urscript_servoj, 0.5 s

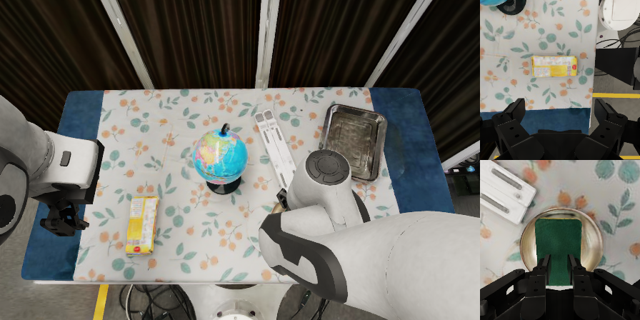R joints 15 -2 -2 -161 -1 159 10, 363 -169 69, 0 0 -100, -66 -75 0, 22. L joints 1 -40 0 -152 0 113 46, 337 254 302, 0 0 -100, -100 1 0, 85. Camera 173 -35 845, 41 1 -91, 0 -100 -1
servoj([0.2611, -0.0352, -0.0390, -2.8126, -0.0092, 2.7744, 0.1684]) # right
rq_move(189) # right
servoj([0.0124, -0.6907, -0.0041, -2.6607, 0.0036, 1.9740, 0.7986]) # left
rq_move(0) # left

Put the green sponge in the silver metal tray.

servoj([0.2614, -0.0272, -0.0390, -2.8100, -0.0093, 2.7806, 0.1770]) # right
rq_move(0) # right
